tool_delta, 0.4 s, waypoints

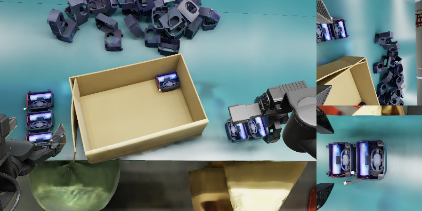R 394 794 283, 21 98 4, -16 -1 99, 91. L -233 649 222, 11 60 80, 99 -2 -13, 108. Camera 850, 7 92 38, 100 -8 0

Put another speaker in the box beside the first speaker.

R509498533501500499499
